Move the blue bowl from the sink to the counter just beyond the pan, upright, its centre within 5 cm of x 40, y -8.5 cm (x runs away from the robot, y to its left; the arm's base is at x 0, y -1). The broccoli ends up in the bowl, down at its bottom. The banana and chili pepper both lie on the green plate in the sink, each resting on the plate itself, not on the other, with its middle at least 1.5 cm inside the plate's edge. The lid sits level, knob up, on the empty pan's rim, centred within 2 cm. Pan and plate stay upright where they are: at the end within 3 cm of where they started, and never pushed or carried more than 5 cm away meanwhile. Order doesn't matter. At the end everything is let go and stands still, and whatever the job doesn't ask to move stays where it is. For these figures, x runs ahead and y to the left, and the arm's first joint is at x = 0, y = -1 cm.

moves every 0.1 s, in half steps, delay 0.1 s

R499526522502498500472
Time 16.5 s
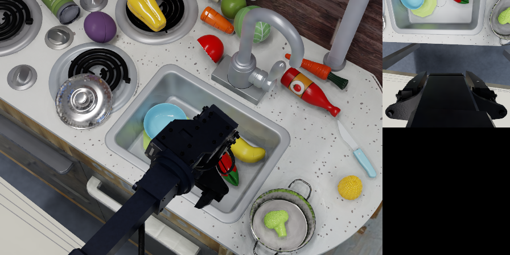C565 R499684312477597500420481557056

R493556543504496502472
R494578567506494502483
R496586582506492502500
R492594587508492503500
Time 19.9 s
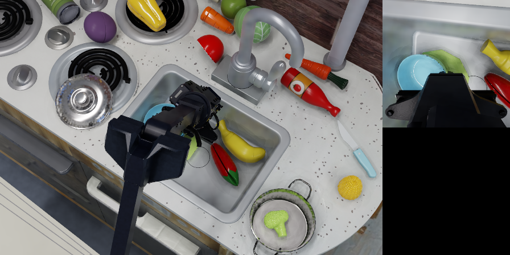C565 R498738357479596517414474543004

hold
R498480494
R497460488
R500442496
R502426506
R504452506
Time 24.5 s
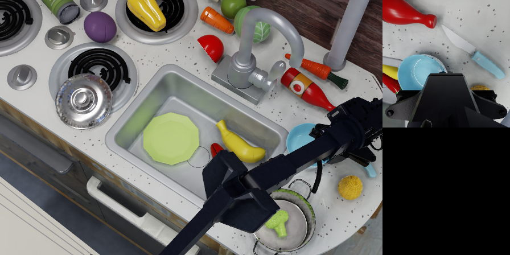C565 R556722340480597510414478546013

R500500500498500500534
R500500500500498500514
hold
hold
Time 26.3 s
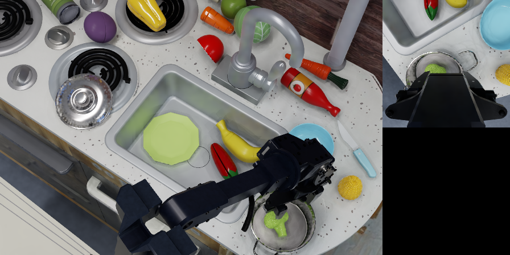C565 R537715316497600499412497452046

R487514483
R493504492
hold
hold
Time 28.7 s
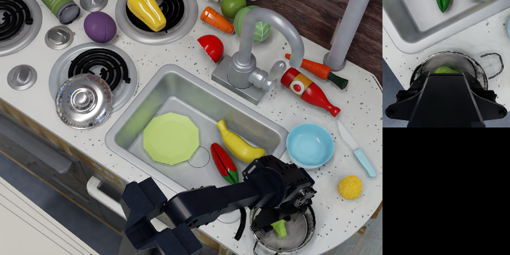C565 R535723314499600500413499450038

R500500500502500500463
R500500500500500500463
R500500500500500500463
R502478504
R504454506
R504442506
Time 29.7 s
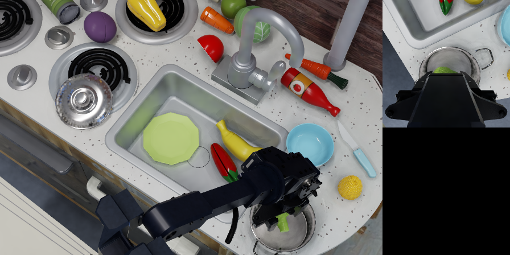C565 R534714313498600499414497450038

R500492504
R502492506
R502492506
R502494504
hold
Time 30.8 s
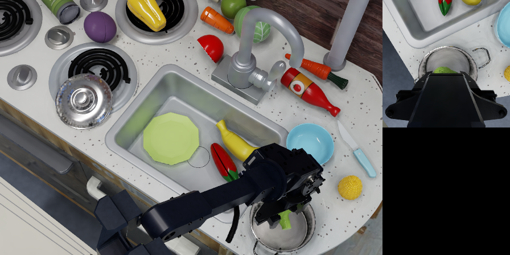C565 R536711315498600499413497451038

R536488586
R541496607
R539502610
R535512596
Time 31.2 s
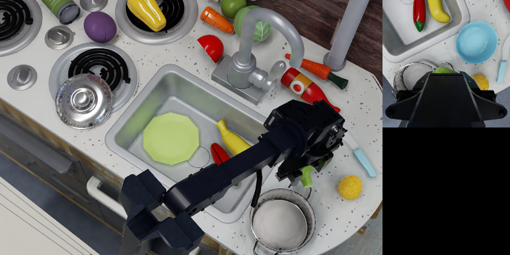C565 R545706333499600500413500451038

R527526580
R515548549
R508560526
R498564506
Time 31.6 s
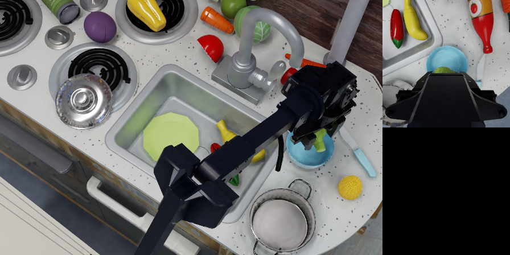C565 R549712343498600499413497450038

R498560500
R494548498
R492540497
R494526498
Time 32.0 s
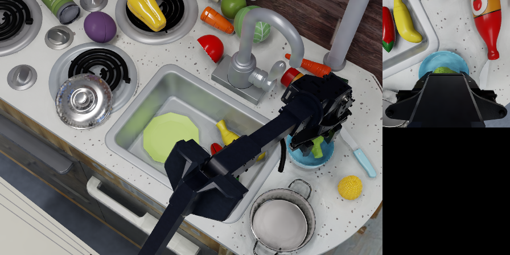C565 R550719344499600500413499450038

R496516498
R496512498
R494512498
R496510498
R494510500
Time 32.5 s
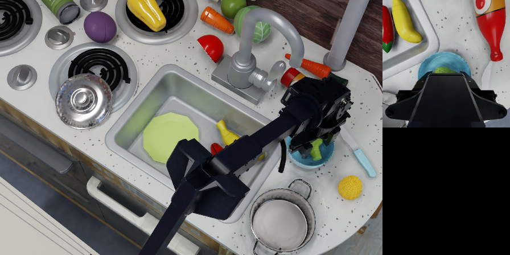C565 R550720344499600500413499450038

R496508498
R498506500
hold
hold
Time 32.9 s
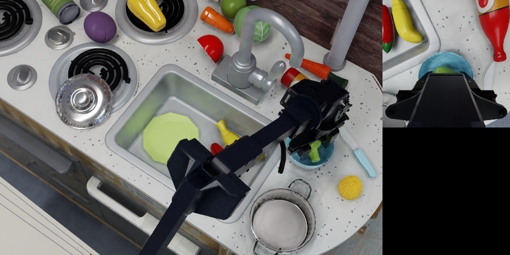C565 R550721344499600499413499450038

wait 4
R500500500500500500514
R500500500500500500505
hold
hold
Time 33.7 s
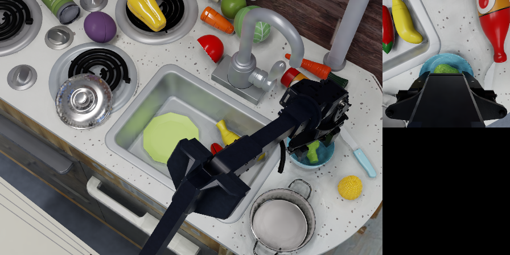C565 R550721344499600499413499450043

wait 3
R496468500
R490438503
R466448496506500494500
R445460492511502483500
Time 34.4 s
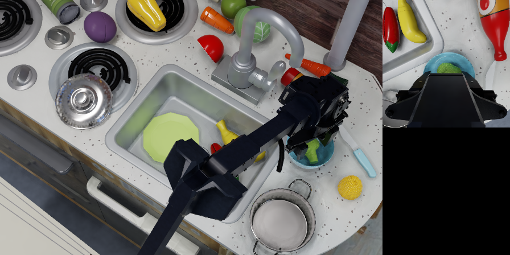C565 R547716344500600500413500451043

R415494486516502471500
R397516483519502461500
R385526482521500458500
R391528483521498458500
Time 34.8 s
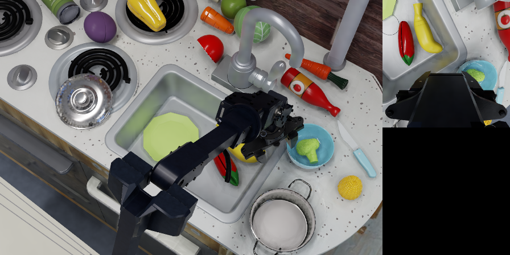C565 R530718341526596512413529460043

R425518489512494475500
R433530490507492485500
R433544492511500481500
R452554499503494490500
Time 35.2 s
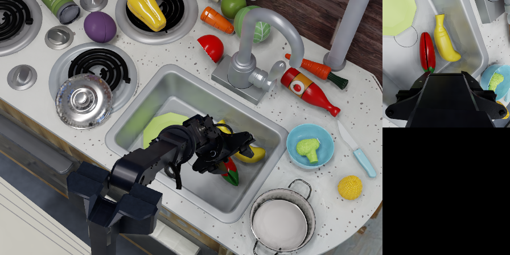C565 R517722339544587522419549467043

R479552511498490498500
R499530508
R504510504
R504498506
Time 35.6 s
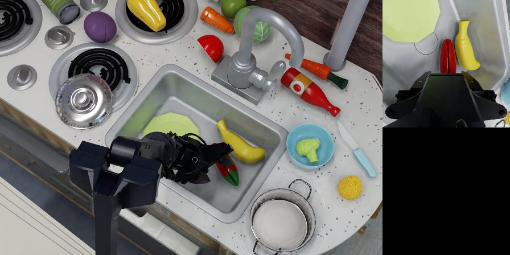C565 R513730339543588521421548462043

R504496506
R505496508
R505496508
R504498506
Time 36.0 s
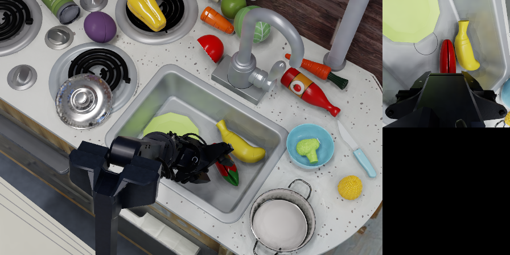C565 R514730340543588522421548462043

R504498502
hold
hold
R514522505
R529546508498502498500
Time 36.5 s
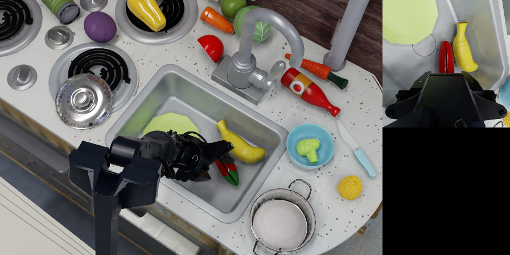C565 R514730341544587523422549462043

R528550504
R524538500
R512520499
R506508498
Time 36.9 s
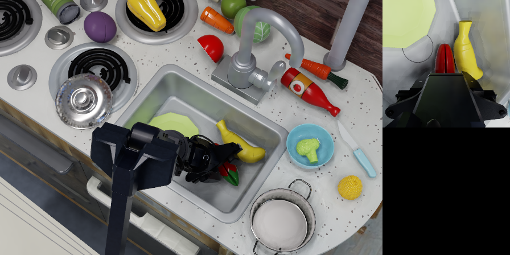C565 R518738342544587522422549461043

hold
hold
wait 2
R502500498500500500460
R502500498500500500460
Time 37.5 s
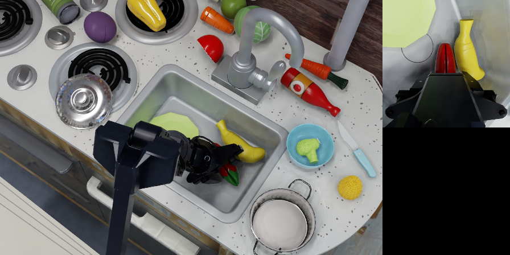C565 R518738342544587522422549461029

R500500500500500500471
R500500500500500500472
R500500500500500500472
R490482495
R479464489
R471452486
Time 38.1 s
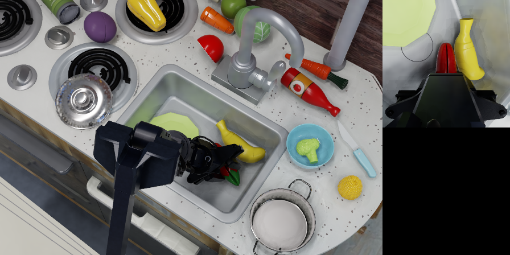C565 R518736342544587521422549462029

R471446486
R477466492
R490486497
R496500494
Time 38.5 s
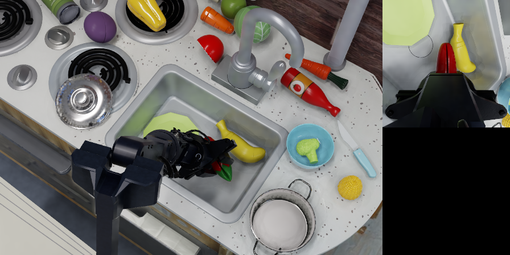C565 R515729341543587523421549463029

R497500492
R497500492
R495500492
R496500496
hold
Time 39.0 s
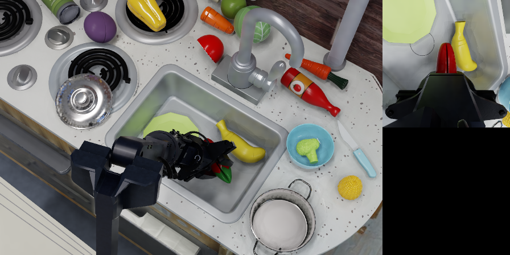C565 R514729340544587522422549462029

hold
hold
R476502526500508504490
R453504549499518508490
R431508577499524510490
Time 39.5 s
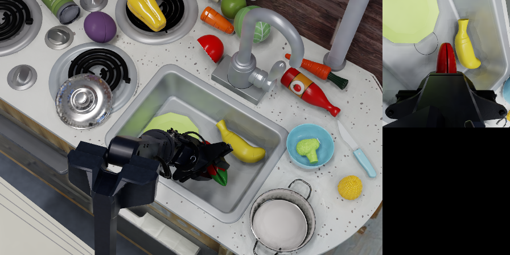C565 R510729343543589517417546468030

R420512590497530512490
R439526572497520510490
R464536557500508506490
R496536528
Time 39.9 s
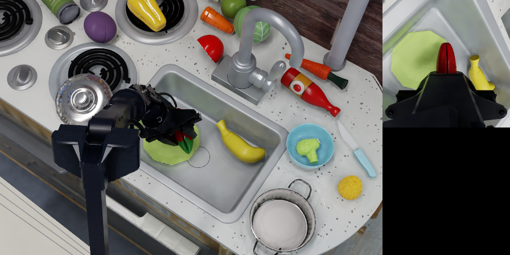C565 R499733356539592510411540480030

R515528513
R517514507
R509504507
R507502508
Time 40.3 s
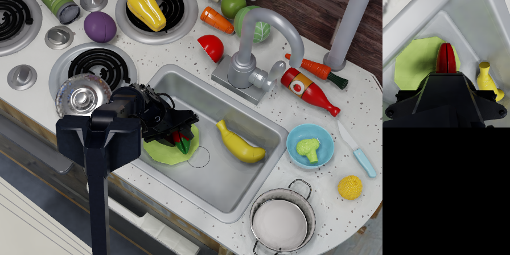C565 R499736356539592507410539479030

R507500508
R507500508
R507500508
R504502504
hold
